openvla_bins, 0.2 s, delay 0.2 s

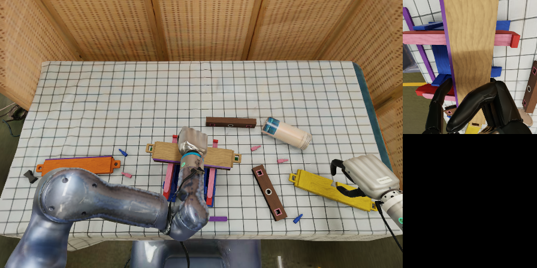R 370 128 644, -49 40 77, -19 -91 36, 29, tips -22 99 109, -40 124 135, -40 85 90, -52 87 72, -66 87 59. L -25 67 733, 16 52 84, 15 -85 50, 64, tips 20 88 122, 39 140 139, 33 85 81, 45 87 64, 61 89 53. Camera 850, -1 -38 -93

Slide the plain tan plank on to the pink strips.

128 128 128 128 128 128 83 128 128 128 128 128 128 128 128 128 128 128 128 128 128 128 129 124 130 128 128 128 169 128 128 128 128 128 128 128 128 128 128 128 128 128 128 128
